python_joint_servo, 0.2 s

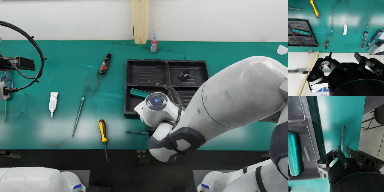R joints 25 6 22 -161 -8 166 -32, 241 -51 22, 0 -1 -100, -100 8 0, 26. L joints 2 -62 9 -160 6 126 3, 349 392 390, 47 1 -88, -1 100 0, 88. Camera 2 -6 847, 47 -1 -88, 0 -100 1
right.servo_j([0.430, 0.101, 0.390, -2.806, -0.144, 2.891, -0.552])
right.gripper.move(0.026)
left.servo_j([0.029, -1.088, 0.154, -2.792, 0.110, 2.195, 0.058])
left.gripper.move(0.088)

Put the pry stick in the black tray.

right.servo_j([0.438, 0.148, 0.375, -2.778, -0.195, 2.910, -0.496])
